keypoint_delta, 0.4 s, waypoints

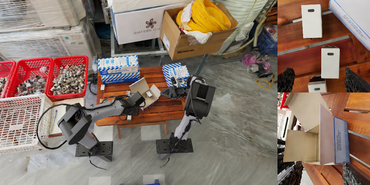R 150 888 473, -86 48 17, 51 79 34, 50. L -57 929 380, 4 94 34, 99 2 -17, 61. Camera 983, -1 88 48, 100 1 0

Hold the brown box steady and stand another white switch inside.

R488527510512519513487479496 L504502503501496505510500502
